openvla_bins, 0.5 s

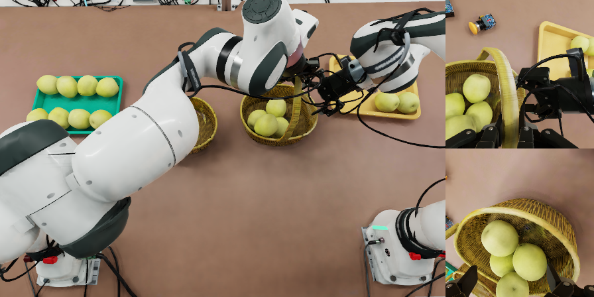R 279 -155 927, -63 34 70, 56 82 10, 88. L 216 -199 782, 42 13 90, 90 -12 -41, 21. Camera 938, -1 -35 -94

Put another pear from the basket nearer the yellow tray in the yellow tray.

109 132 130 137 117 122 255 128 128 128 128 128 128 0
